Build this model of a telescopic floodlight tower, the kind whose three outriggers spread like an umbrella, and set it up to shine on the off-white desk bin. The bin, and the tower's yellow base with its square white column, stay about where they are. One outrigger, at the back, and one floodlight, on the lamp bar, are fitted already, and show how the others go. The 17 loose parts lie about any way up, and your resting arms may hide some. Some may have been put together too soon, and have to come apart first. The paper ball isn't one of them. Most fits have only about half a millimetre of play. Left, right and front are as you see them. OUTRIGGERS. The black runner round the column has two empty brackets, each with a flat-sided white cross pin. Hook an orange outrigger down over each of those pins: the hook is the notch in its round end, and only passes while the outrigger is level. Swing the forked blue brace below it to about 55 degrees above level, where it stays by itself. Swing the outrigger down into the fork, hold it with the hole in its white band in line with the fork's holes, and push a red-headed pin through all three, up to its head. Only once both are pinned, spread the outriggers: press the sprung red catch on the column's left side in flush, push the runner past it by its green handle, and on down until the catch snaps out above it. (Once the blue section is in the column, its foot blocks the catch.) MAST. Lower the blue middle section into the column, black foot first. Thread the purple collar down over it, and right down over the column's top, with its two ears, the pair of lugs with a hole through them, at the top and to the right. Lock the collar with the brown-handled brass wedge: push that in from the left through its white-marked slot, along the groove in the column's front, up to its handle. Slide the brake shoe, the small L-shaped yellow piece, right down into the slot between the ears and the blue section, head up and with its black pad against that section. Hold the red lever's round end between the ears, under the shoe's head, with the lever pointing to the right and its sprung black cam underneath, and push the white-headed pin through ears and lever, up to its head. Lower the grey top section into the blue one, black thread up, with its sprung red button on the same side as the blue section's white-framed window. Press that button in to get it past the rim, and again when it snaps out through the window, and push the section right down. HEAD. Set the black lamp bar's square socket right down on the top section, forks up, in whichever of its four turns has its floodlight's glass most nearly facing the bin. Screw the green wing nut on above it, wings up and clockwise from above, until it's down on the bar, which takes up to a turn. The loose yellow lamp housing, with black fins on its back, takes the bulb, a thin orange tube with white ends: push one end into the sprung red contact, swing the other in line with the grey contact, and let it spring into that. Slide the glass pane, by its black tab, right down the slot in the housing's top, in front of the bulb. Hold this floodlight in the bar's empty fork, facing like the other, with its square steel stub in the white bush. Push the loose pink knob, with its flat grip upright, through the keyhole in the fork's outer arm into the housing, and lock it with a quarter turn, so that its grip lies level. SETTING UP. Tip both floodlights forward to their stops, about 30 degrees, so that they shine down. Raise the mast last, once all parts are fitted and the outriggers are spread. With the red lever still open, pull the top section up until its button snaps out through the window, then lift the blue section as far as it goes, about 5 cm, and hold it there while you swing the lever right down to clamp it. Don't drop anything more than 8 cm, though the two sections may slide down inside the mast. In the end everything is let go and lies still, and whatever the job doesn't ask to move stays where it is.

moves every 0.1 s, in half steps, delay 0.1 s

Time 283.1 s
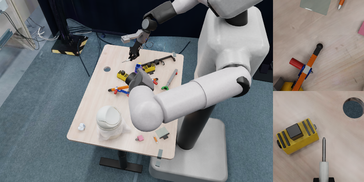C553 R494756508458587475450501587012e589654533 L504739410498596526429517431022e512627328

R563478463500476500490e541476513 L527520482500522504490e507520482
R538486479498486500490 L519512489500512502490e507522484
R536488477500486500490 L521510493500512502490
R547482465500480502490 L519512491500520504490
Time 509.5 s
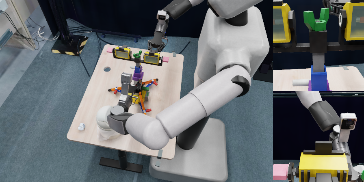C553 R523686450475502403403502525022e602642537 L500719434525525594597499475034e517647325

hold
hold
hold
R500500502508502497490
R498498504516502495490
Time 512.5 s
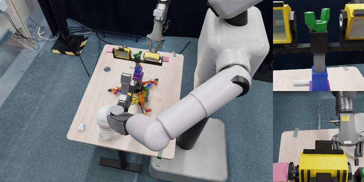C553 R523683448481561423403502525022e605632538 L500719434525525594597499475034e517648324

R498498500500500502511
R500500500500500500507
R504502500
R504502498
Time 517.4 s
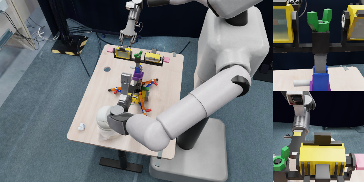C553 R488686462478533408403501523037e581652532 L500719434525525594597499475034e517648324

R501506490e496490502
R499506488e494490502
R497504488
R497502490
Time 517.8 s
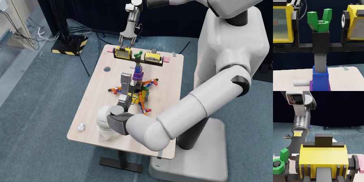C553 R487687460478533408403501523037e580652532 L500719434525525594597499475034e517648324

R500502494500500502472
R500502496500500500472
R502502498500500500482
R500502500500500500489
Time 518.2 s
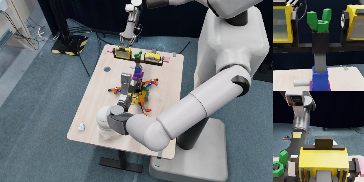C553 R487687459478533408403501523022e580652532 L500719434525525594597499475034e517648324

R500502500500500500489
R500502500500500500489
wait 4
R500500500508500499490
R500496500516500495490
R502494500525500494490
R502492500527500494490
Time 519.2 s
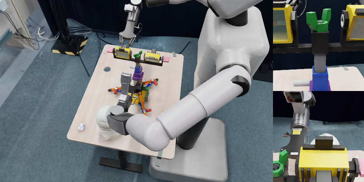C553 R487686459479542412403501524022e579650532 L500719434525525594597499475034e517648324

R502492498529498494490
R500492498529498494490
R500492496529498494490
R500492496529498494490
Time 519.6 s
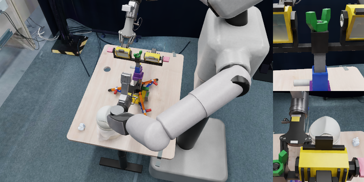C553 R487685459481558420403502524022e577646533 L500719434525525594597499475034e517648324

R500492496526498496490
R500494496522500496490
R500496496518500495490
R500496496516498497490e482474499
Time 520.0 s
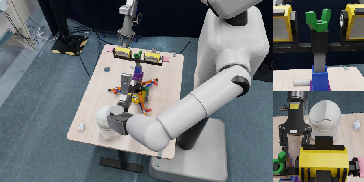C553 R487684459484572433403502524022e573643532 L500719434525525594597499475034e517648324

R502496498510498499490e490478501
hold
hold
hold
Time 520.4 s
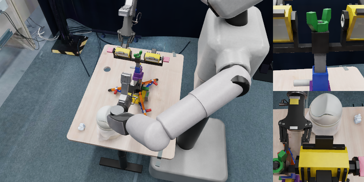C553 R487684458485575436403501523022e571640532 L500719434525525594597499475034e517648324

hold
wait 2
R500500500498500500514
R500500498498500500511
R498500500500500500508
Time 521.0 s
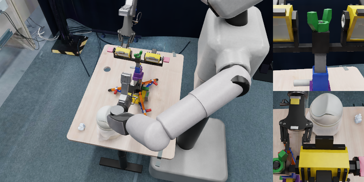C553 R487684458486575435403501523031e571640532 L500719434525525594597499475034e517648324

hold
hold
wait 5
R503488510
R507476521
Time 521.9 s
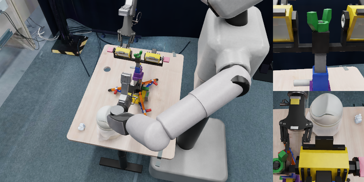C553 R488683459486575435403502523031e572640532 L500719434525525594597499475034e517648324

R510468533496500502500
R509464535494500504500
R522502530490500503468 L501486508
R535538521484498505468 L505472516
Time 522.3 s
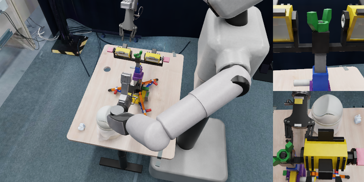C553 R490678464485572432403500522019e576638534 L500719434525526593597498475034e517647324

R539552515486498501481e549500514 L505466518
R539556513488500499500e541498511 L505460520500498502500
R541560513490498501500 L506454525
R539560513492498499500 L508452525
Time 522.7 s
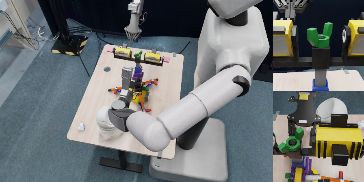C553 R496687467484565426402500521000e584639536 L501713437524526594597498476034e517644323

R539560511490498499500 L506458525502500502500
R537562511490498501500 L504460526e503494492
R535562515492500497500 L506464525e502496494
R531564512492500497500 L506476523
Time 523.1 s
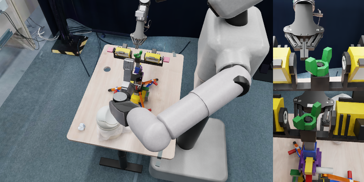C553 R504700469485559421402500519000e590641537 L502705442523526594597499476034e517641322

R529564510490500499500 L507490521
R527562508492500499500 L505492520
R518538505 L503494514
R512532501496500500500 L503496512
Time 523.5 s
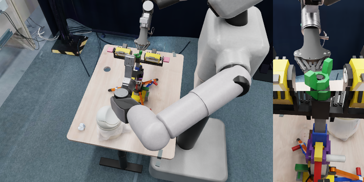C553 R508711471484555418402500519000e591643537 L503704445523526594597499476034e516642323

R508530501494498502500 L501498512
R510534501494498500500 L503498512
R508526501 L501500508
R508522501496500498500 L502500506
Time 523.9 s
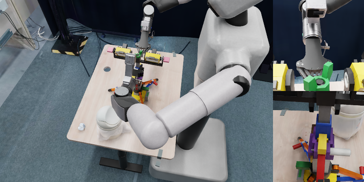C553 R509716471484553416402500518000e590645536 L504704447523526594597499476034e516642324

R506518500 L500500506
R504516498496500500500 L500500506
R504514498 L500500506
R506516498 L500500506
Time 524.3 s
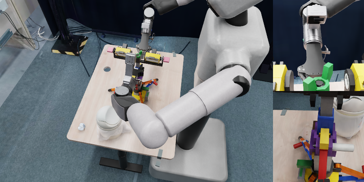C553 R510719472484551415402500518000e589646536 L504704448523526594597499476034e515642324

R504512500 L500500506
R504508500 L500500504500498502474
R502504500 L500500504500498502474
L504498502500500500484
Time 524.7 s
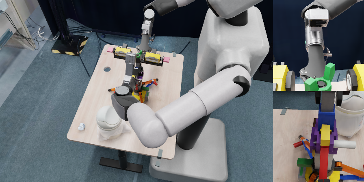C553 R510721472484551415402500519000e589647535 L504704448522526594597500477018e515642325

L502498500500500500491
L502498500500500500491
L500498502502500500491
hold
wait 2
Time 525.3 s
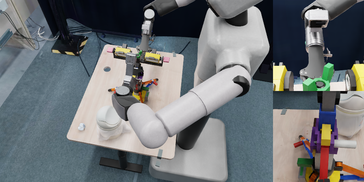C553 R510721472484551415402500518000e589647535 L504704448522526594597500477018e515642324

hold
L502494500
L500488500
L500482500
L500478500
L500480500
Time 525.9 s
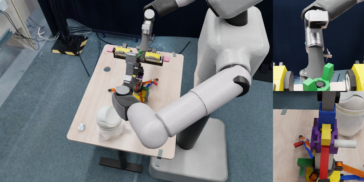C553 R510721472484551415402500518000e589647535 L504703448522526594597500477018e515641324

L500480502
L500478502
L500478502
L500478502
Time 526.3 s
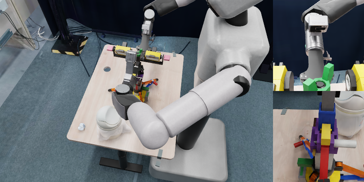C553 R510721472484551415402500518000e589647535 L504701448522526594597500477018e516640323

L500476502
L498478502
L500478502
L500476500
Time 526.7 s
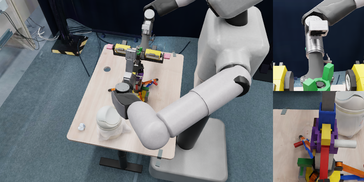C553 R510721472484551415402500518000e589647535 L504698448522526594597500477018e516639322

L500476502
L500478502
L500478502
L498478502
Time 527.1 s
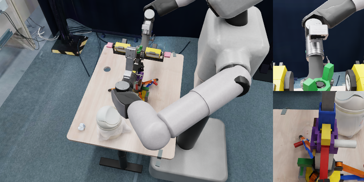C553 R510721472484551415402500518000e589647535 L504695448522526594597500477018e516637321

L498476502
L500476502
L500476500
L500476500
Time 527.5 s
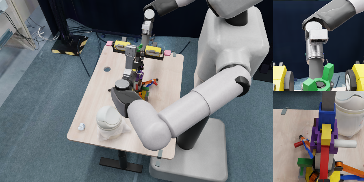C553 R510721472484551415402500518000e589647535 L504693448522526594597500477018e517636320

L500476502
L500478502e507502492
L500478502e507502490
L500478500
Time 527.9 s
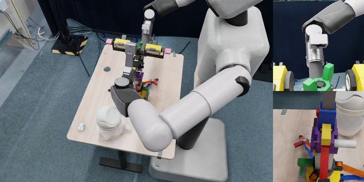C553 R510721472484551415402500518000e589647535 L504690448522527594597500477018e517636319

L500480500
L500478502
L500476502
L500476502
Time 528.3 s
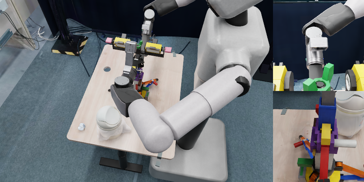C553 R510721472484551415402500518000e589647535 L504688448522527594597500477018e518635319

L498476502
L498474502
L500476502
L500476502
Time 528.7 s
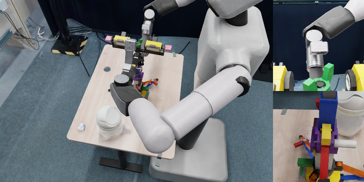C553 R510721472484551415402500518000e589647535 L504685448522526594597500477018e518634318

L500476500
L500476500
L500476502
L500474502
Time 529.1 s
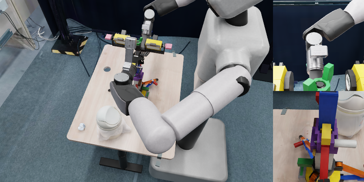C553 R510721472484551415402500518000e589647535 L504683448522527594597499477018e518633317

L500476502
L500478502
L500480502
L500480500
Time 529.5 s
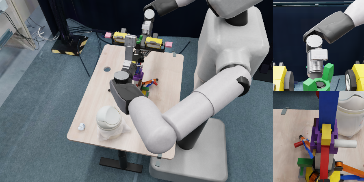C553 R510721472484551415402500518000e589647535 L504680448522526594597500477018e519632317

L500480500
L500480502
L500480502
L500482502
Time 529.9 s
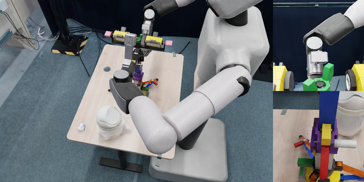C553 R510721472484551415402500518000e589647535 L504678448522526594597500477018e519631316

L500482502
L500484502
L500486500e504506494
L502490500e504506494
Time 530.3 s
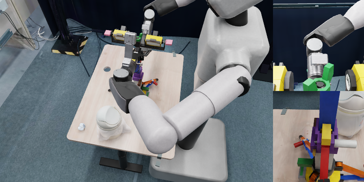C553 R510721472484551415402500518000e589647535 L504677448522527594597500477018e519631316

L502492502
L502492502
L500492502
L500492502
L500492502
L500492502
L500492502
L500492502
L502494500
L502494500
L500494502
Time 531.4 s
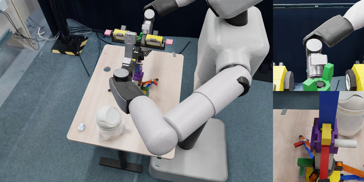C553 R510721472484551415402500518000e589647535 L504677448522526594597500477018e519632316

L500494502
L500494502
L500494502
L500492502
L500492502
L498492502
L498492502
L500492502
L498492502
L498492502
L500492502
L498492502
R499502492 L498492502
R497506486 L498492502
R499510480 L498494502
R499510482498500500500 L498494502
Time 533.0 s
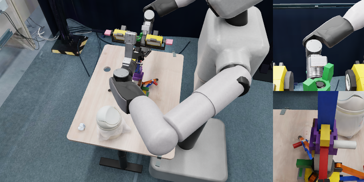C553 R509722470484551415402500519000e588648535 L504677448522526594597500477018e519632316

R499510482 L498494502
R497512484 L500494502
R497512484 L500494502
R499514488500502500500 L500494500
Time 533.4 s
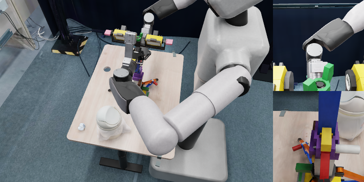C553 R509724466484550415402500519000e587650534 L504677448522526594597500477018e519632316

R501516492 L500494500
R503518492 L500494502
R498518494 L500494502
R498518494 L500494502
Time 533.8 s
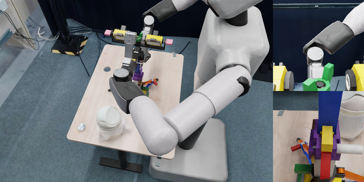C553 R509727465483550415402500519000e586651534 L504677448522526594597500477018e519632316

R498516494 L500494502
R499518492 L500494502
R501518492 L500494500
R501520492 L500494500
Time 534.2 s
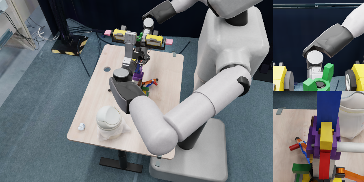C553 R508730463483550415402500520000e585653533 L504677448522527594597500477018e519632316

R501520492 L500496500
R501520490 L500496500
R503520488 L500494500
R503518488 L500494500
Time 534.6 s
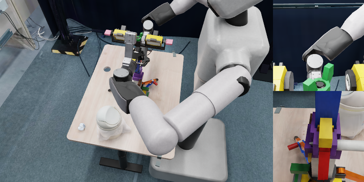C553 R507733462483550415402500520000e583655532 L504677448522527594597500477018e519632316

R503518488 L500496500
R501514488 L500496500
R501512488 L500496500
R501508488 L500496500
